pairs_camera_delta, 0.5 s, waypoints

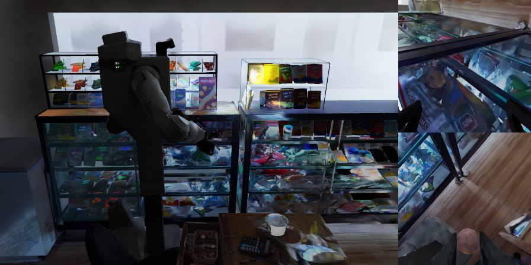R 69 127 1840, 38 59 71, 66 36 -66, 24. L 0 -17 2203, 75 58 33, -65 74 18, 89. Camera 640, 0 -94 -34

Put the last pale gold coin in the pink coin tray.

R: position x=-24 y=+155 z=-129 rotation rx=-1.1 ry=+15.6 rz=+7.1 grip=-5 | L: position x=-1 y=-1 z=+2 grip=-1
